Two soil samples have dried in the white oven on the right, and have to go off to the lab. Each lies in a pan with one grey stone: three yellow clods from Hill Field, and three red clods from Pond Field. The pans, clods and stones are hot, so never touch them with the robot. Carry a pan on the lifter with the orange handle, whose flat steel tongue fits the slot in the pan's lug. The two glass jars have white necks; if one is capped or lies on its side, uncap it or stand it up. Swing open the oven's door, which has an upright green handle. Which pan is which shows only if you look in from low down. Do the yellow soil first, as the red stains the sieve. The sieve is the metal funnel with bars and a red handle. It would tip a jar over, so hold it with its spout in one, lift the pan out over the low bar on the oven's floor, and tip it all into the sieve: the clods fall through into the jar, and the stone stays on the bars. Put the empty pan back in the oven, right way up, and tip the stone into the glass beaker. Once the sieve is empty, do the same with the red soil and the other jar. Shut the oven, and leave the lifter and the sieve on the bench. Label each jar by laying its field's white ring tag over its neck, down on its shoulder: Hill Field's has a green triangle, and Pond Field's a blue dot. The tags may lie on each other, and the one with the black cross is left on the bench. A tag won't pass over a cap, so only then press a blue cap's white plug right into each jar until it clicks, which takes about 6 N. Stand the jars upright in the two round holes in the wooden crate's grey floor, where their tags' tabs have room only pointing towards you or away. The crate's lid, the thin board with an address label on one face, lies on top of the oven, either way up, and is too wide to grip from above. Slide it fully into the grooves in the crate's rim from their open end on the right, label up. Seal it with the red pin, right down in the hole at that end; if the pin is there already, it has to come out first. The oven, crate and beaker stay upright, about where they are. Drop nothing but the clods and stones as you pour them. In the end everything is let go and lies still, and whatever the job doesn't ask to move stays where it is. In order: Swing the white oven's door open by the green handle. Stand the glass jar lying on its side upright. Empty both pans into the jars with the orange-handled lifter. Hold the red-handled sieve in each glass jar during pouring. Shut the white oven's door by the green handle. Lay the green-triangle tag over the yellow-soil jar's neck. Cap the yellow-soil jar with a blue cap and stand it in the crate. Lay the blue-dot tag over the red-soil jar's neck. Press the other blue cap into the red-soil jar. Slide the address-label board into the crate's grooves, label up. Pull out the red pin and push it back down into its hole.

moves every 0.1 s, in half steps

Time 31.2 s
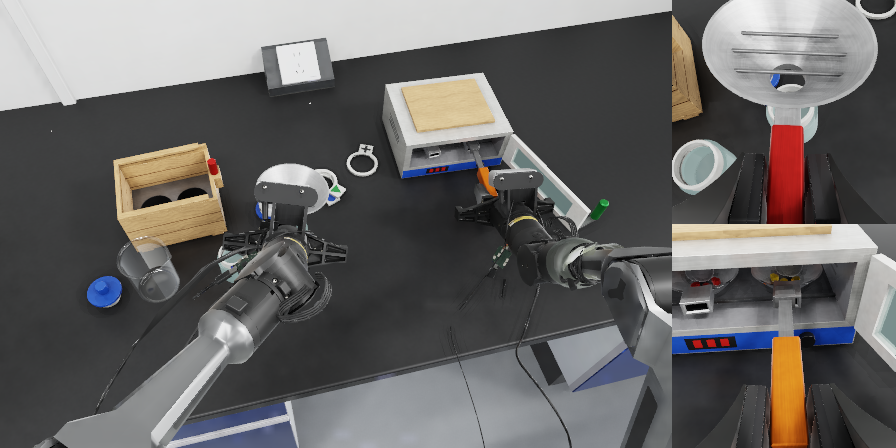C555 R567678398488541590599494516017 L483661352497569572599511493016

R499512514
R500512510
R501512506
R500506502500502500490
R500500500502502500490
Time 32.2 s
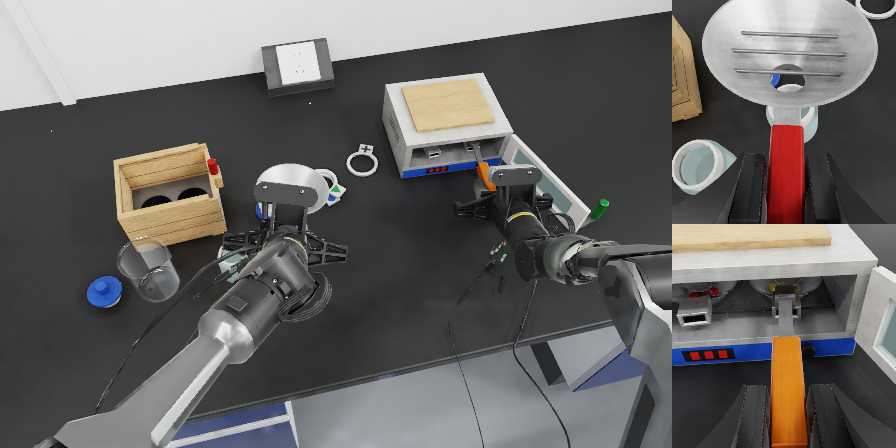C555 R566677400489539591599494515017 L483661352497569572599511493016

R501494496
R501494496
R501494496
R501496496
hold
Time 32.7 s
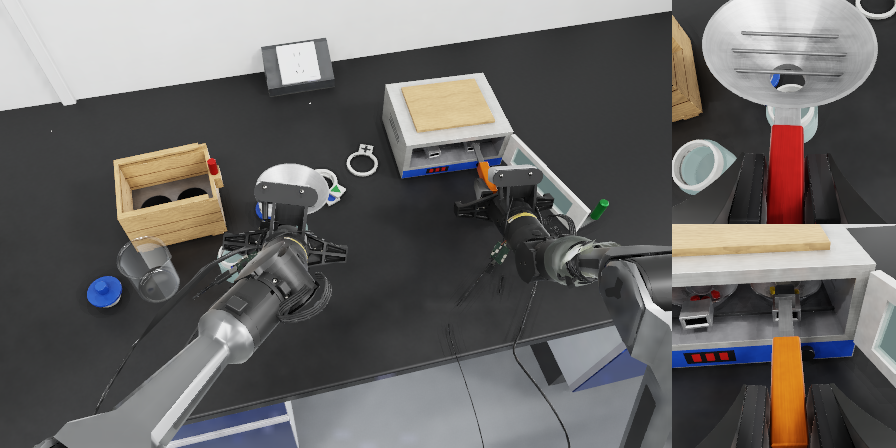C555 R566676400489538592599494515017 L483661352497569572599511493016

hold
hold
hold
hold
R501502486496502501490 L500518498
R502504472492502500490 L500534498498502500490
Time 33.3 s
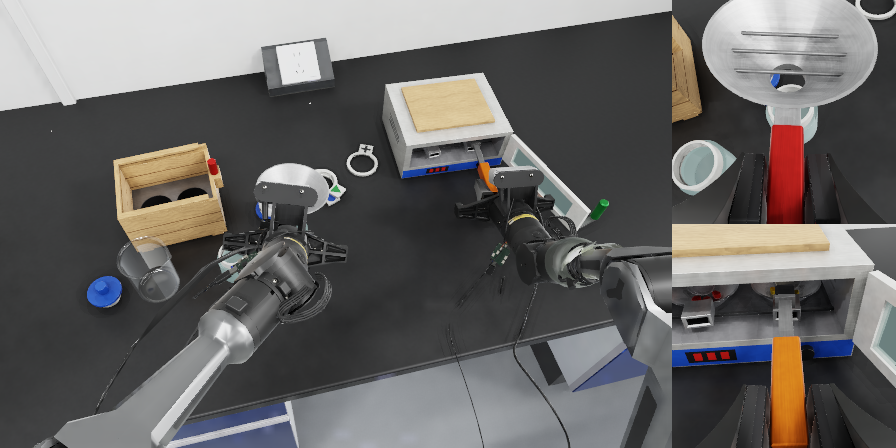C555 R566675398489538592599494515017 L484662352498569572599510493016

R504504464488502499490 L498540498496500499490
R504508462488502499490 L495542497
R503522468490502500490 L495530497
R502536474492502500490 L495518497
R501534486 L494512499
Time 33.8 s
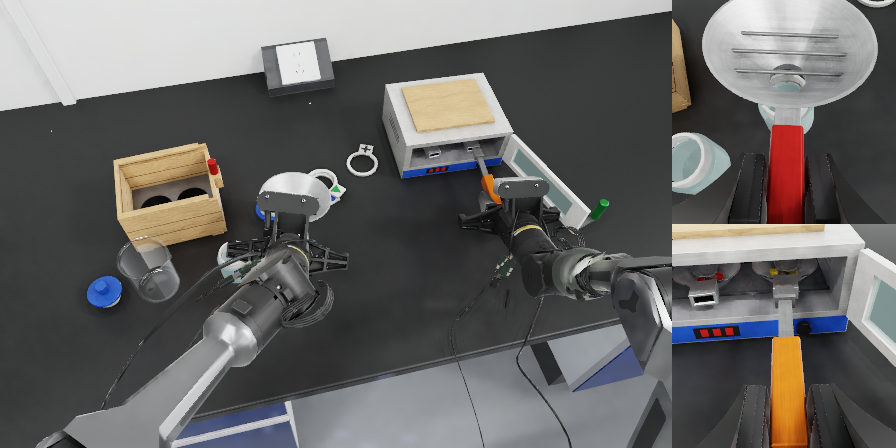C555 R567676392489542590599495514017 L484666352498570571599510493016

R501526496 L493510496
R500522500 L493510496
R500522500 L493510496
R500520500 L494508499
R500520500 L496504499
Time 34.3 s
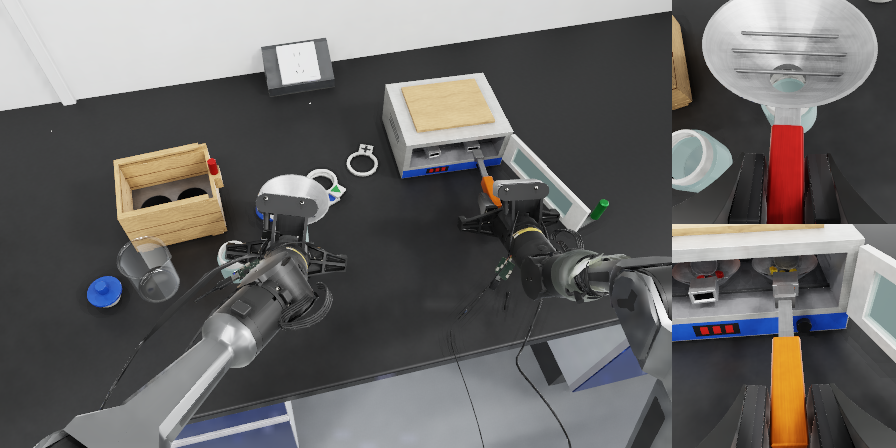C555 R567677392489541590599495514017 L483667352498570571599510493016

R500520500
R500520498
R500516500
R500508500
hold
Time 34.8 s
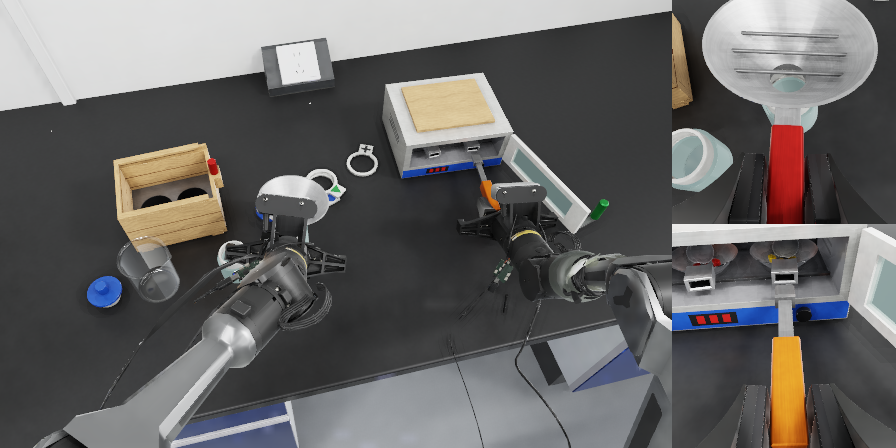C555 R567679392490543590599495514017 L483667351498570571599510493016

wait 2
R500500508 L500504500
R499502514 L498508500
R498502518 L498510502
R500500518 L498512502500498500490
R499500512 L498512502
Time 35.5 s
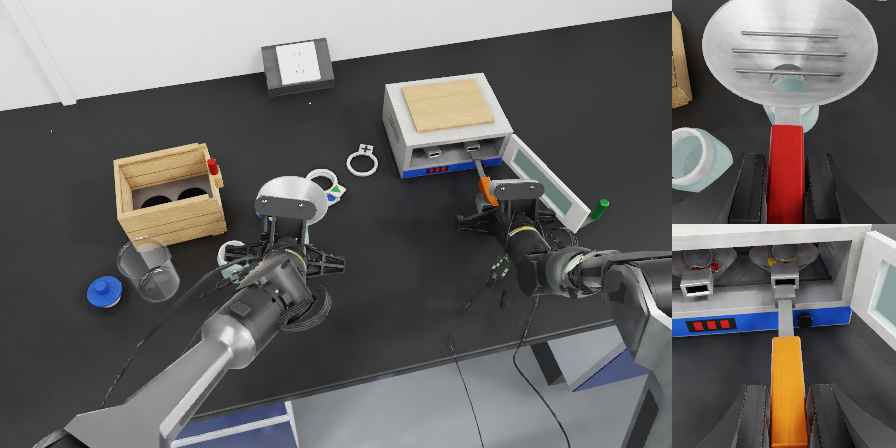C555 R567680394490542590599495514017 L483668352498570571599510493016

R501502506 L498516502
L498518500
L498516500
L496510499502498498490
L494504499507498495490
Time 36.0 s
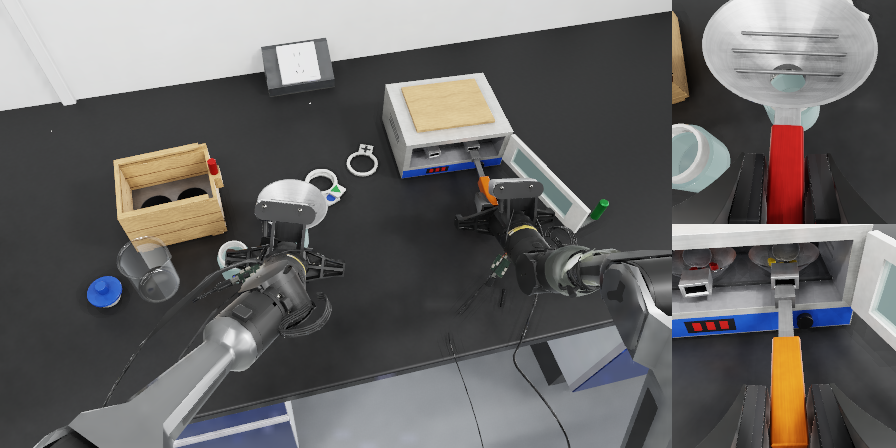C555 R567680395490543590599495514017 L483671352498569572599509494016

L492506498510498490490
L492504498513498487490
L490504498516498485490
L490506498516498485490
L492506498511498486490
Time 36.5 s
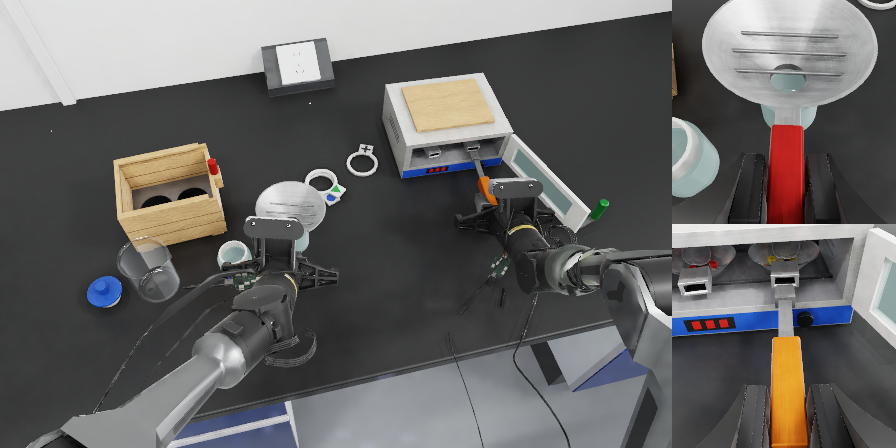C555 R567680395490543590599495514017 L482675351505563578600500494016

L492504498508496490490
L492500498505496495490
L490498498
L488496497502494502490
L486496497501494504490
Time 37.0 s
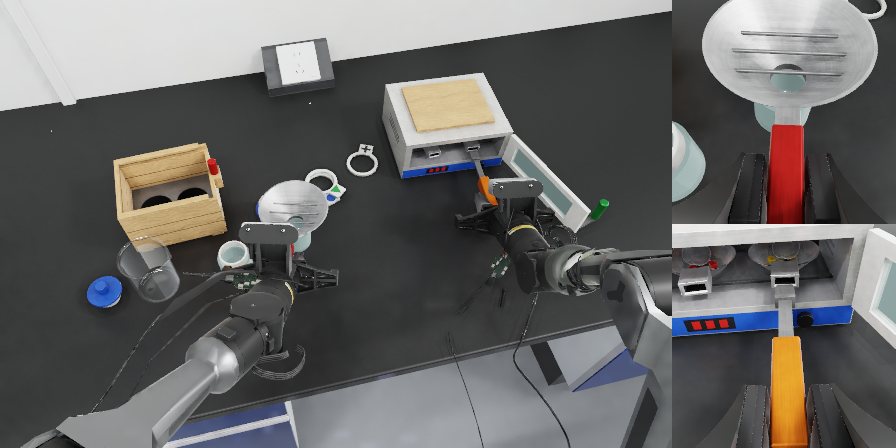C555 R567680395490543590599495514017 L483676352510560579600495492016

L486496497499492504490
L486496499499492504490
L488496499501494504490
L492498500
L494498501
